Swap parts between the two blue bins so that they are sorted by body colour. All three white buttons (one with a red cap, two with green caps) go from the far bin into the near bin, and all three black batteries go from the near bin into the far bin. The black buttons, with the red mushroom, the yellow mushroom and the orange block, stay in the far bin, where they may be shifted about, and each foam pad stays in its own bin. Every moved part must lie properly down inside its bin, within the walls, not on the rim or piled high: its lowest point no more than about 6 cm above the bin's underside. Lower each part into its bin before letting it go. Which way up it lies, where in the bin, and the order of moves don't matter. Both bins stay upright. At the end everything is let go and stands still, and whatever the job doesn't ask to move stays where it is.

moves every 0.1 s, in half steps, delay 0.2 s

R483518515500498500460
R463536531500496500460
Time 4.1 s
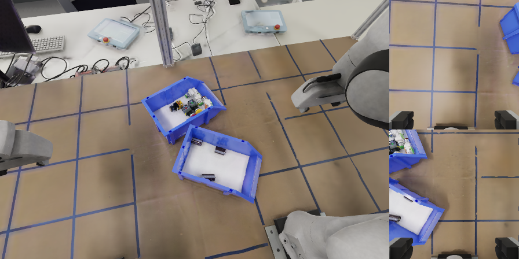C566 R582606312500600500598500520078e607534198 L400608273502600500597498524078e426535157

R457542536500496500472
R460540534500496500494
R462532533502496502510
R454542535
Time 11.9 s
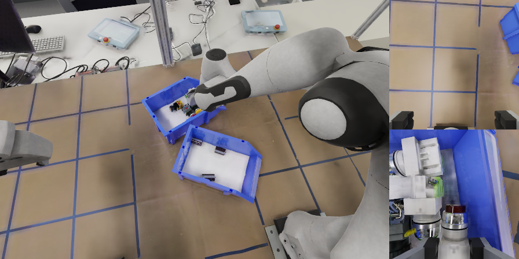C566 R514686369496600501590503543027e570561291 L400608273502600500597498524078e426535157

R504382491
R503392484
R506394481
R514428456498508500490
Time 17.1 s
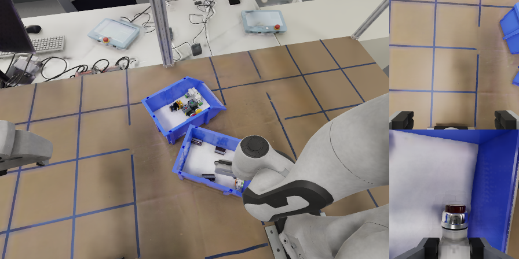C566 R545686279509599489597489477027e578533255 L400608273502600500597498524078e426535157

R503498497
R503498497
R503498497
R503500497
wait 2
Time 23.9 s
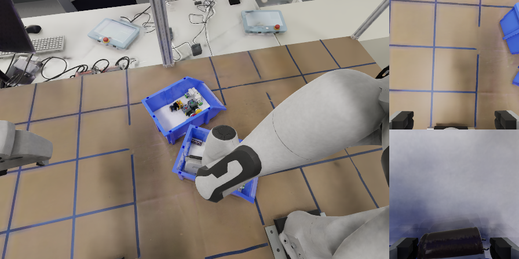C566 R514691280491595471598504481067e568543269 L400608273502600500597498524078e426535157

R500500502502498500460
R502498500502498500460
R502500500500500500460
hold
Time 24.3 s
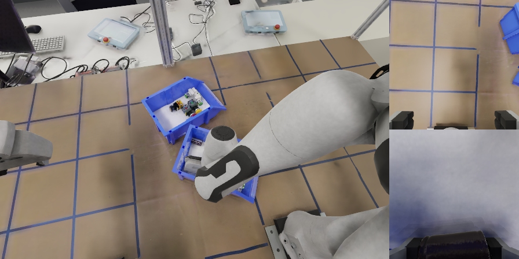C566 R513692280491595472598504481054e567544270 L400608273502600500597498524078e426535157

hold
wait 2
R502464509
R506430518
R507396514
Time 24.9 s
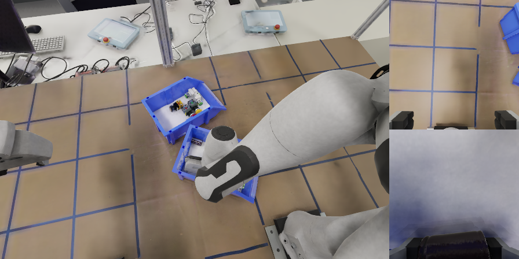C566 R513691280491595472598504481054e569541266 L400608273502600500597498524078e426535157

R505394503
R500402510500496500490
R500406527500494500490
R503436552500488500490
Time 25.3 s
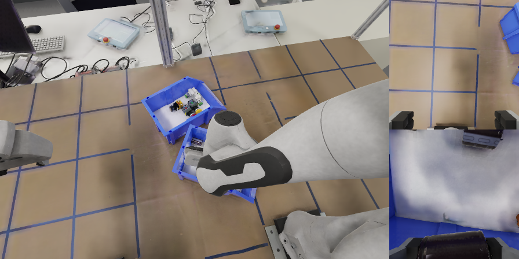C566 R514669283491596472598504482054e578533253 L400608273502600500597498524078e426535157

R501466564500484502490
R500486567500484502490
R498490567500484502490
R496490567502482500490
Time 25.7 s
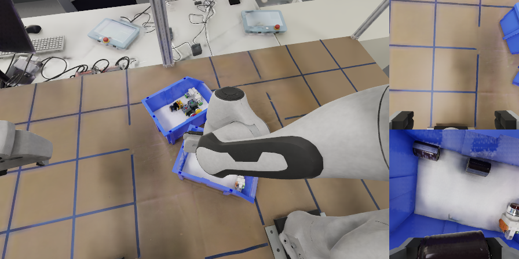C566 R515659295493596472600505492054e582531249 L400608273502600500597498524078e426535157

R496498567500482502490
R497504571500484502490
R498502573500482502490
R497500571502482500490
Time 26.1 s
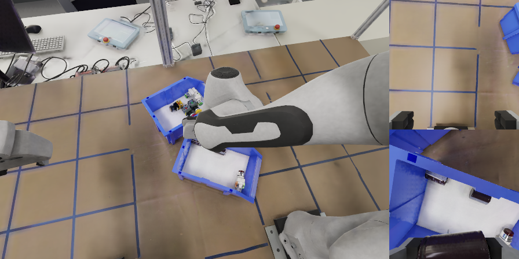C566 R514658309495596472600507505054e581533257 L400608273502600500597498524078e426535157

R495500569502482502490
R497502571502482502490
R497502569500484502490
R497502571500482500490
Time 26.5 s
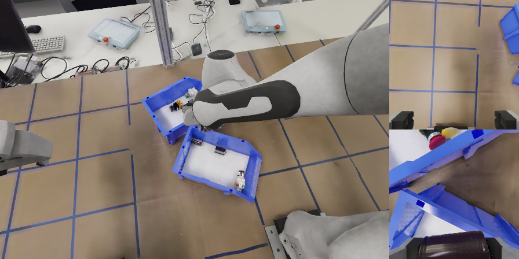C566 R514658324497596474598508519054e580537266 L400608273502600500597498524078e426535157

R495500571500482502490
R495502571500482502490
R497504571502482502490
R497504571502482500490
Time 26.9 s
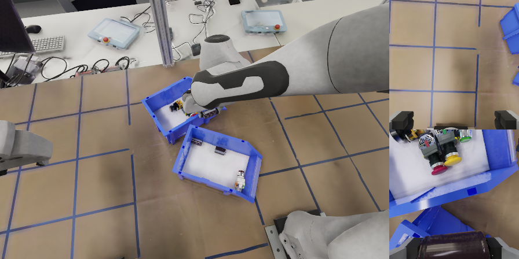C566 R514658339499597474594509531054e578543275 L400608273502600500597498524078e426535157

R495504569500482502490
R496514567500482502490
R498526567502482502490
R497532563502482500490
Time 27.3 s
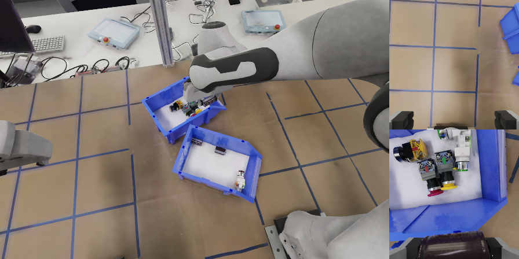C566 R514659353501597475589510544054e577550283 L400608273502600500597498524078e426535157

R495546532500488500490
R497562505500492500490
R496570489500494500490
R497568485
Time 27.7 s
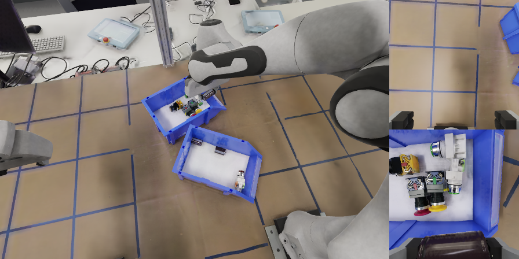C566 R514668361503597476585511552054e575558290 L400608273502600500597498524078e426535157

R499558484
R500552482
R497540485
R498532491
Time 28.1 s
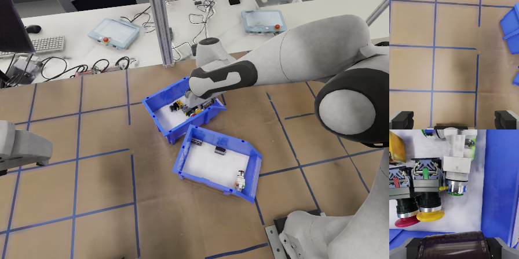C566 R514681357503597476584511553054e573562293 L400608273502600500597498524078e426535157

R499528496
R499528496
R499524496
R498518498
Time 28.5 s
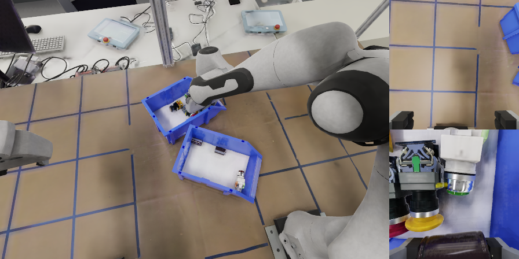C566 R514687356503597476584511553054e572564294 L400608273502600500597498524078e426535157

R498516498
R498516498
R498516498
R498514498
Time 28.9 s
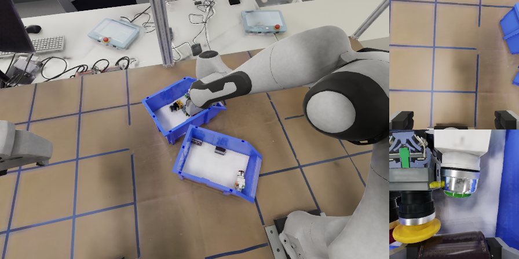C566 R514690355503597476584511553054e571566295 L400608273502600500597498524078e426535157

R498510500
R498504500
hold
hold
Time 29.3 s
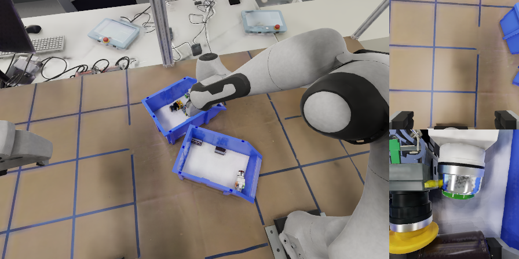C566 R514692355503597476584511553054e571567296 L400608273502600500597498524078e426535157

hold
hold
hold
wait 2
R500502500500500500514
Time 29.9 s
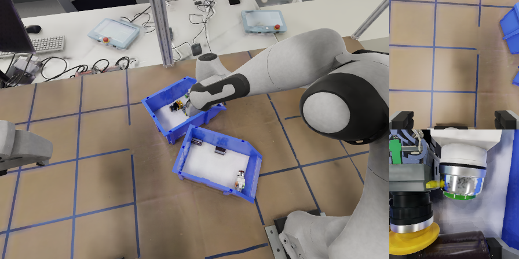C566 R514692355503597476584510553054e571567295 L400608273502600500597498524078e426535157

R500502500500500502510
R500502500500500502510
hold
hold
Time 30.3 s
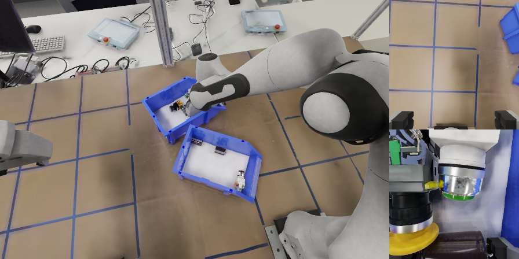C566 R514692355503597476584511553063e571567295 L400608273502600500597498524078e426535157

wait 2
R499462506
R497426514
R491402525508500502500
R483410531513500505500
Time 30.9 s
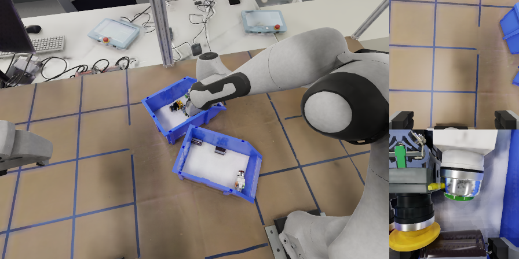C566 R513685357502597476584511553063e572564294 L400608273502600500597498524078e426535157

R471458541523500509510
R464486552528502510510
R476504536521502507507
R479504532518500504500
